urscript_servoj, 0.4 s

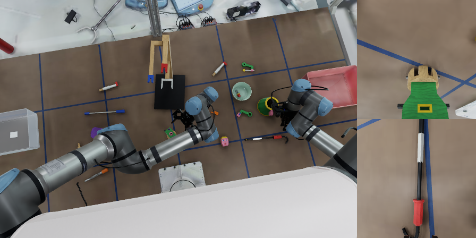R joints 53 -108 110 -97 144 -63, 227 -633 90, -53 3 -85, 84 -10 -53, 31. L joints -22 -172 -47 -47 -111 2, 326 -24 114, -35 62 -70, -87 -49 1, 83. Camera 155 -8 1347, 18 -3 -98, -18 -98 -1
servoj([0.9296, -1.8859, 1.9178, -1.6932, 2.5076, -1.0936]) # right
rq_move(166) # right
servoj([-0.3895, -3.0102, -0.8159, -0.8266, -1.9329, 0.0393]) # left
rq_move(15) # left

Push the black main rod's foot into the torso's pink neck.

servoj([0.8812, -1.9119, 1.8794, -1.5631, 2.5105, -1.0097]) # right
rq_move(164) # right
